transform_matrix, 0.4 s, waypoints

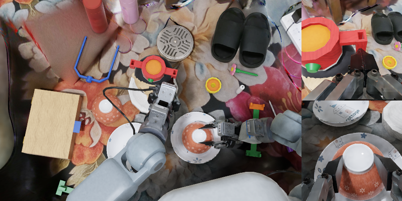R 243 -141 100, 19 74 -64, 97 -26 -1, 46. L 409 -72 277, 71 -43 -56, -53 -85 -1, 0. Camera 118 64 1436, 21 -5 -98, -24 -97 0
right matrix: 0.170 0.967 0.191 0.243 0.618 -0.255 0.743 -0.141 0.767 -0.008 -0.641 0.100; gripper: 0.046
left matrix: 0.475 -0.526 0.705 0.409 -0.299 -0.851 -0.433 -0.072 0.828 -0.005 -0.561 0.277; gripper: 0.000

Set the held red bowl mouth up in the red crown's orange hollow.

right matrix: 0.358 0.902 0.240 0.259 0.347 -0.367 0.863 -0.118 0.867 -0.225 -0.445 0.149; gripper: 0.000
left matrix: 0.443 -0.600 0.666 0.346 -0.127 -0.777 -0.616 -0.030 0.887 0.189 -0.421 0.294; gripper: 0.015
